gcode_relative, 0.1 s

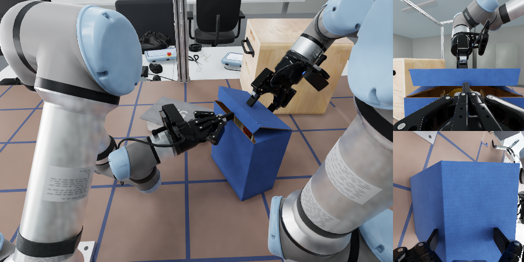R 359 -215 257, -21 58 -79, -28 74 61, 88. L 325 -127 267, 35 -92 17, -93 -36 0, 0. Camera -168 -14 644, 76 -4 -65, -5 -100 -1

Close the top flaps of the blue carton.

T1 G91 G1 X0.1 Y0.5 Z-2.1 A0.0 B0.0 C0.0 S88.6
T2 G91 G1 X-1.0 Y0.5 Z-0.9
